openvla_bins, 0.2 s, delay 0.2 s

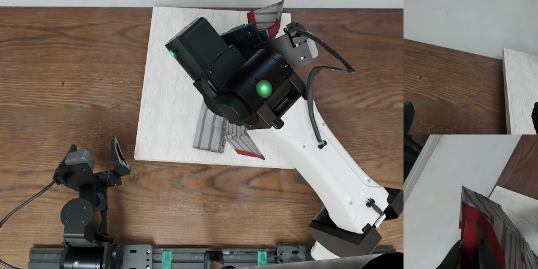R 105 -163 571, 40 -62 67, 45 77 44, 12. L -237 26 744, -12 -90 41, 98 -18 -11, 92. Camera 904, 1 -33 -95

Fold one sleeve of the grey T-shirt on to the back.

121 114 117 147 118 125 0 128 128 128 128 128 128 255
